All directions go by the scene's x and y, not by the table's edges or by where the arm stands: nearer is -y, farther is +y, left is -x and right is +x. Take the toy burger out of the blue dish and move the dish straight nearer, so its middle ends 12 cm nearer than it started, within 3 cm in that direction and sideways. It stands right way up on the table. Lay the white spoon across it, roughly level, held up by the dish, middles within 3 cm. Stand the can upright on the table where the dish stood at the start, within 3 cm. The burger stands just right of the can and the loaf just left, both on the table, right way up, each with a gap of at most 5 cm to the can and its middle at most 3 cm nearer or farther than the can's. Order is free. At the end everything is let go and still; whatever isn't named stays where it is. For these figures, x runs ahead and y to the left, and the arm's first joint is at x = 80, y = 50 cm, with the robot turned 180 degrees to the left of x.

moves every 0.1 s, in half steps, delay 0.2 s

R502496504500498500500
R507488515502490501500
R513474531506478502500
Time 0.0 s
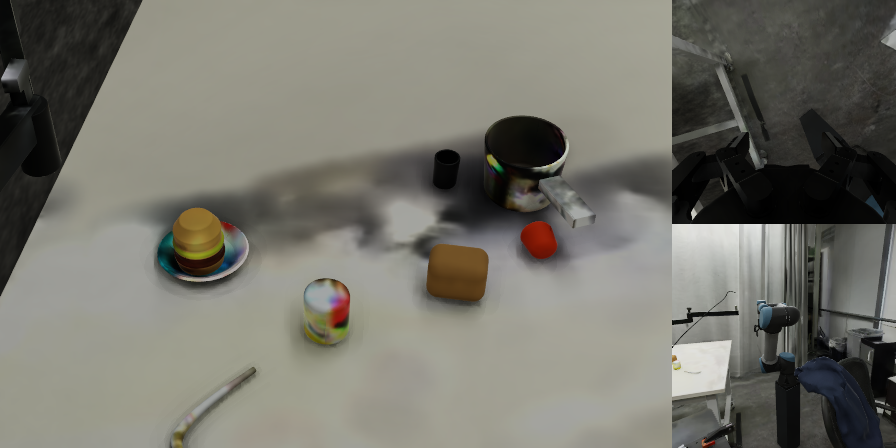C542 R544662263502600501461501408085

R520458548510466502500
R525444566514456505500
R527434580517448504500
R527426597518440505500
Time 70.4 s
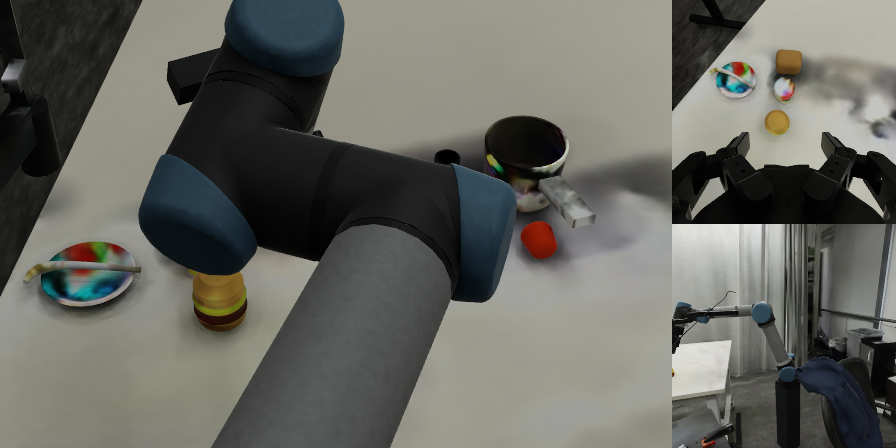C542 R480652421481591536589500546085

hold
hold
hold
hold
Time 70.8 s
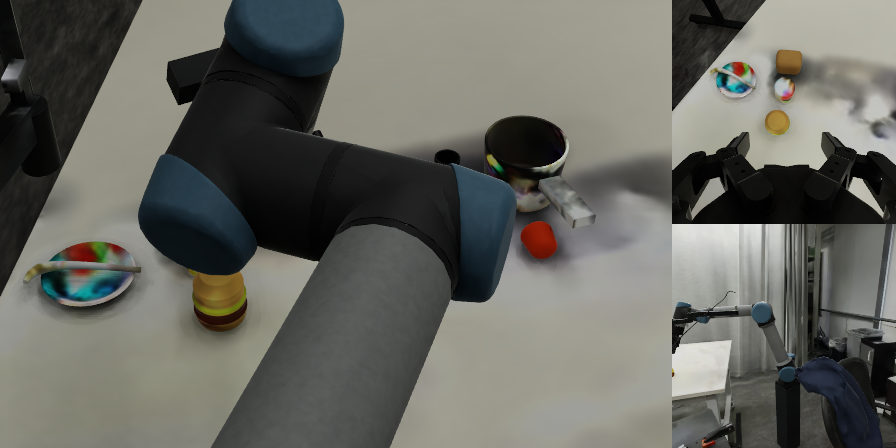C542 R480652421481591536589500546085

hold
hold
hold
hold
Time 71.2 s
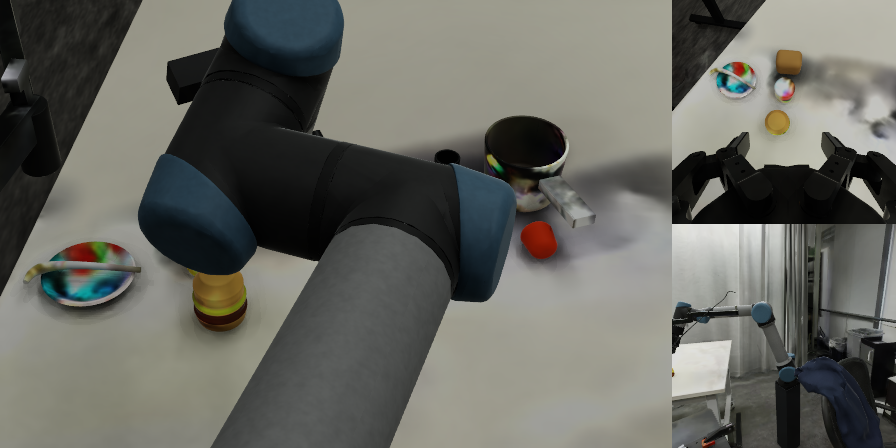C542 R480652421481591536589500546085

done
